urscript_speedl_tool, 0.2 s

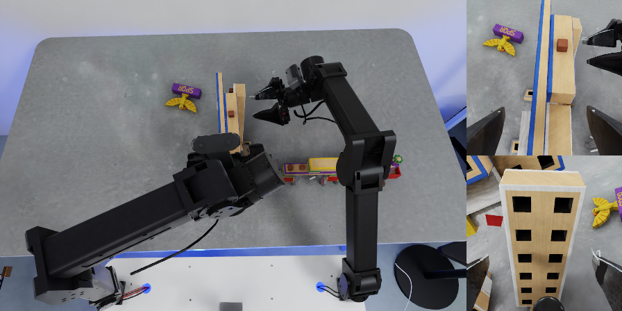R 62 698 462, -95 29 -11, 1 38 93, 86. L -17 576 271, -5 63 77, 99 -6 12, 71. Camera 847, 0 91 41, 100 0 0

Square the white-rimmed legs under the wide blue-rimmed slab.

speedl(in_tool([-0.003, -0.001, 0.001, 0.00, 0.00, 0.00]), a=5) # right
rq_move(5) # right
speedl(in_tool([0.001, 0.016, 0.025, 0.01, 0.04, 0.22]), a=5) # left
rq_move(48) # left
